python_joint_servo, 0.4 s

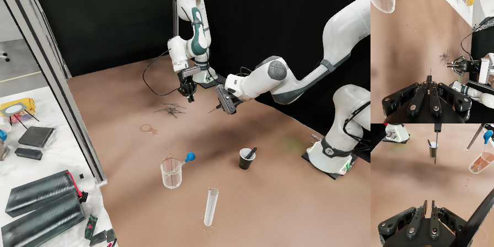R joints -34 15 76 -141 31 163 -86, 382 -119 164, 0 51 -86, 99 10 6, 16. L joints -26 -8 -17 -141 -63 148 8, 378 114 251, 5 -64 -77, -1 -77 64, 2. Camera 924 659 789, -41 -64 -65, -84 54 0
right.servo_j([-0.586, 0.263, 1.323, -2.465, 0.535, 2.838, -1.510])
right.gripper.move(0.016)
left.servo_j([-0.446, -0.143, -0.302, -2.461, -1.101, 2.590, 0.145])
left.gripper.move(0.002)

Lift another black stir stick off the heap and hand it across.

right.servo_j([-0.922, 0.130, 1.584, -2.550, 0.574, 2.748, -1.671])
left.servo_j([-0.383, -0.317, -0.302, -2.585, -0.876, 2.526, -0.017])
left.gripper.move(0.000)
